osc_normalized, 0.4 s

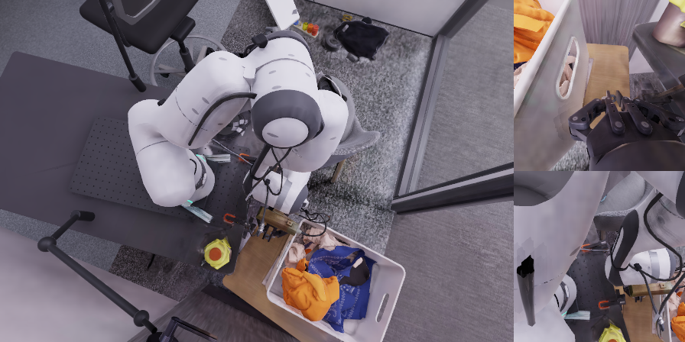R 296 -107 49, -11 -68 -72, -98 18 -2, 18. Camera 266 -134 1094, -7 24 -97, 96 26 0

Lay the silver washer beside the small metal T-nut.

[0.000, 0.001, -0.041, 0.000, 0.000, 0.000, 1.00]
